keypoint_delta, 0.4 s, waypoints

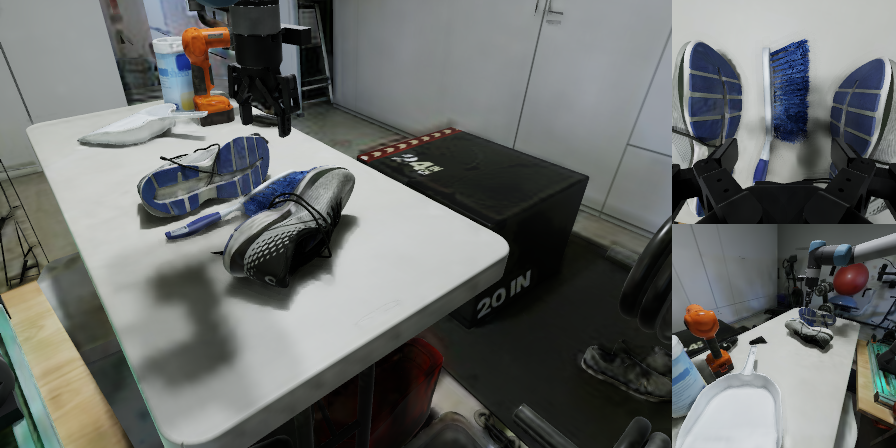R -125 267 723, -1 100 0, 79 1 -61, 85. Camera 435, 0 55 84, 100 0 0

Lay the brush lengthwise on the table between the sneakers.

R498465501498500502505499497
